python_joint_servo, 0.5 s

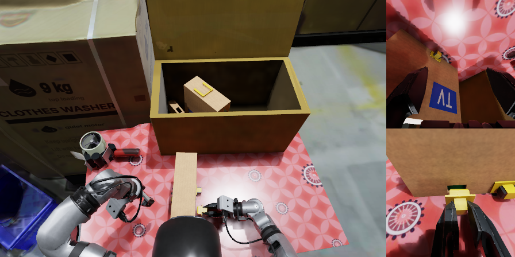R joints -24 -35 34 24 25 -20 62, 226 -41 18, 5 95 -32, 100 -5 -2, 16. L joints -112 86 -89 -18 77 -75 7, 248 167 143, 19 -20 -96, 70 71 -1, 79. Camera 3 0 899, 55 1 -83, 0 -100 0
right.servo_j([-0.415, -0.614, 0.595, 0.414, 0.443, -0.340, 1.081])
right.gripper.move(0.016)
left.servo_j([-1.959, 1.498, -1.554, -0.322, 1.350, -1.306, 0.116])
left.gripper.move(0.079)

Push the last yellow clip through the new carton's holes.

right.servo_j([-0.425, -0.598, 0.606, 0.410, 0.428, -0.340, 1.074])
right.gripper.move(0.000)
left.gripper.move(0.080)
